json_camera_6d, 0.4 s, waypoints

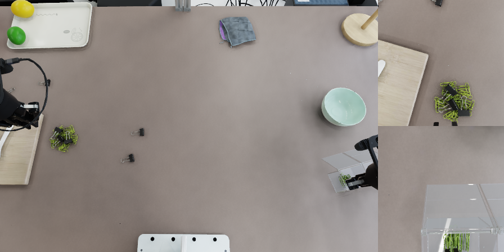R 488 168 729, 0 33 94, 97 -24 9, 7. L -444 -7 682, -1 34 94, 97 -24 9, 18. Camera 785, 1 -34 -94
{"right": {"position": [0.488, 0.168, 0.729], "rotation": [-0.260, -0.910, 0.323, 0.966, -0.244, 0.088], "gripper": 0.007}, "left": {"position": [-0.444, -0.007, 0.682], "rotation": [-0.261, -0.910, 0.322, 0.965, -0.243, 0.094], "gripper": 0.018}}

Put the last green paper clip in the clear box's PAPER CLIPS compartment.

{"right": {"position": [0.488, 0.167, 0.727], "rotation": [-0.260, -0.908, 0.329, 0.966, -0.243, 0.090], "gripper": 0.018}, "left": {"position": [-0.444, -0.007, 0.682], "rotation": [-0.261, -0.910, 0.323, 0.965, -0.243, 0.095], "gripper": 0.018}}
